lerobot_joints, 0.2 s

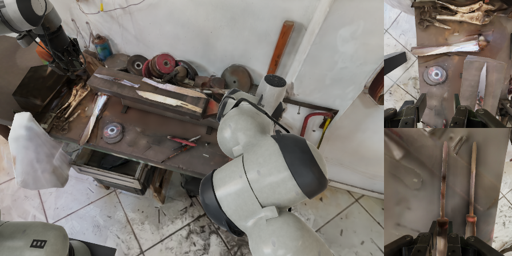R joints -118 -48 130 -111 52 132 -16, 587 -191 25, 0 0 -100, -2 -100 0, 18. L joints 11 8 4 -106 -9 110 -68, 566 478 302, -1 -13 -99, 100 -5 0, 44. Camera 0 -55 957, 53 11 -84, 20 -98 0
{"right_j1.pos": -117.9, "right_j2.pos": -48.5, "right_j3.pos": 129.9, "right_j4.pos": -110.6, "right_j5.pos": 51.6, "right_j6.pos": 132.2, "right_j7.pos": -15.8, "right_grip.pos": 21, "left_j1.pos": 11.4, "left_j2.pos": 7.6, "left_j3.pos": 4.4, "left_j4.pos": -106.0, "left_j5.pos": -9.0, "left_j6.pos": 110.5, "left_j7.pos": -67.7, "left_grip.pos": 50}

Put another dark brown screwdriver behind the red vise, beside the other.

{"right_j1.pos": -118.2, "right_j2.pos": -49.9, "right_j3.pos": 130.1, "right_j4.pos": -109.7, "right_j5.pos": 53.1, "right_j6.pos": 133.2, "right_j7.pos": -15.8, "right_grip.pos": 9, "left_j1.pos": 11.4, "left_j2.pos": 7.6, "left_j3.pos": 4.4, "left_j4.pos": -106.0, "left_j5.pos": -9.0, "left_j6.pos": 110.5, "left_j7.pos": -67.7, "left_grip.pos": 50}
